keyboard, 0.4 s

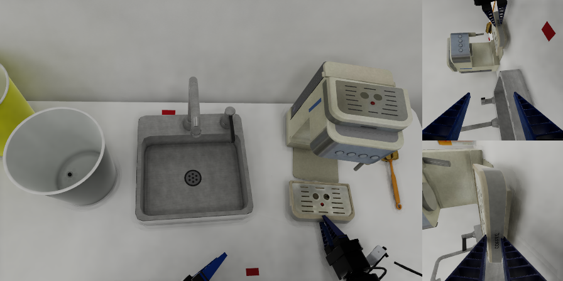R 387 784 125, -16 29 94, -1 95 -30, 23. L 81 704 20, 76 18 63, -14 98 -11, 71. Camera 827, 8 91 42, 100 -9 0

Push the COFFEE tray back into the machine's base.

R> a1 f1 w13 e3 x23
